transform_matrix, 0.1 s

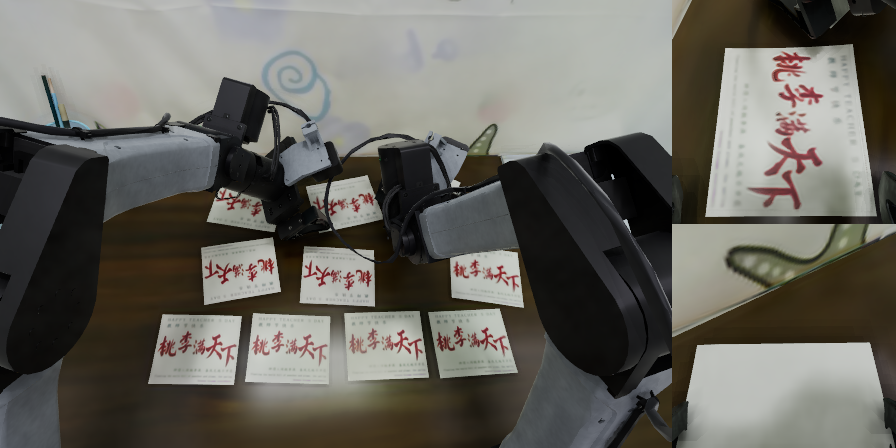R 433 -242 14, 67 -44 -60, -55 -84 0, 89. L 420 -56 28, 13 -70 -70, -98 -17 -1, 97. Camera 62 -15 580, 48 -11 -87, -11 -99 6
right matrix: 0.504 -0.549 0.667 0.433 -0.328 -0.836 -0.441 -0.242 0.799 0.004 -0.601 0.014; gripper: 0.089
left matrix: 0.116 -0.985 0.131 0.420 -0.695 -0.175 -0.697 -0.056 0.710 -0.010 -0.705 0.028; gripper: 0.097

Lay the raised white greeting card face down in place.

right matrix: 0.497 -0.556 0.666 0.435 -0.329 -0.831 -0.448 -0.244 0.803 0.003 -0.596 0.016; gripper: 0.086
left matrix: 0.123 -0.984 0.127 0.418 -0.697 -0.176 -0.695 -0.055 0.706 -0.003 -0.708 0.026; gripper: 0.098
